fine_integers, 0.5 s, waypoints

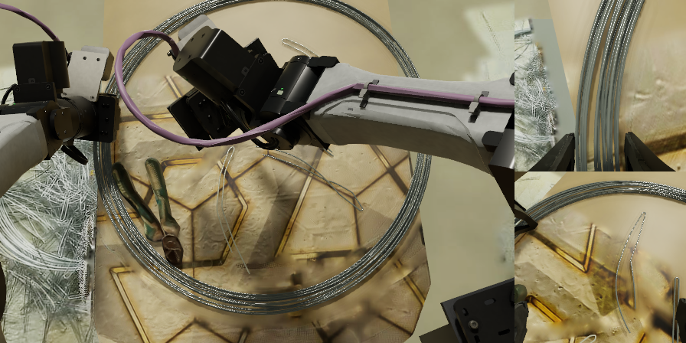R 383 -7 135, 62 25 -75, 37 -93 0, 89. L 470 162 15, 43 -24 -87, -47 -88 1, 30. Camera 1 -1 852, 33 -3 -94, -31 -95 -8
38251,-724,13520,-27666,-5288,-10549,8920,46954,16168,1485,28314,-7035,7386,3042

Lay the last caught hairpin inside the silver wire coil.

38251,-725,13454,-27678,-5294,-10534,8960,46244,16371,5902,28539,-7112,6898,5027
